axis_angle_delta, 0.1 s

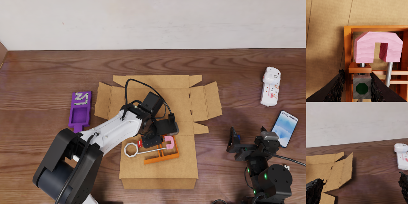R 243 -261 175, 99 -2 -10, -2 -100 -5, 93. L 264 30 48, 4 -33 -94, -98 -20 2, 30. Camera -13 41 818, 50 1 -87, 0 -100 -1

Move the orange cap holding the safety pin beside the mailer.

right position: 0.0 0.0 0.0; rotation: -0.23 -0.97 -0.11 0.1
left position: 0.1 -0.1 0.3; rotation: -0.53 -0.75 0.39 0.7; gripper: 0.0
